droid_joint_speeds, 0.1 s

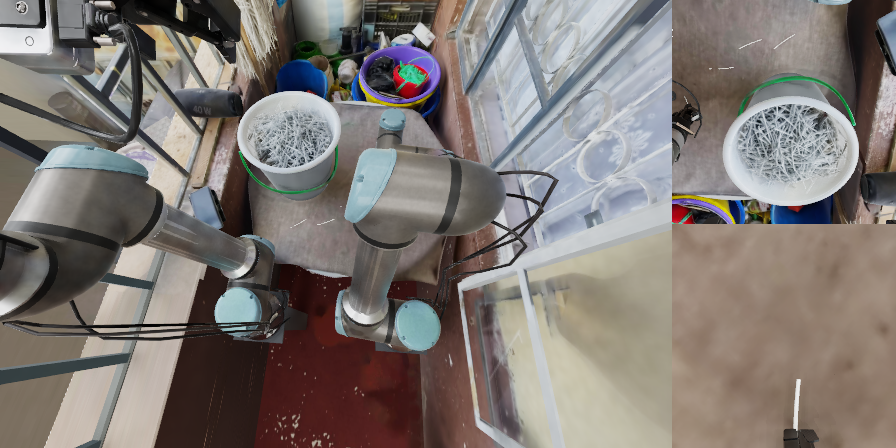R joints 84 -67 112 -136 -90 -24, 557 -158 13, 1 0 -100, -30 95 0, 3. L joints 1 -106 32 -15 -62 -90, 258 142 714, 47 2 -88, -1 100 2, 88. Camera -21 -46 907, 38 5 -93, 7 -100 -3

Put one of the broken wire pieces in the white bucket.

[-0.01, -0.04, 0.04, 0.03, 0.00, -0.01, 1.00, 0.00, 0.00, 0.00, 0.00, 0.00, 0.00, 0.00]
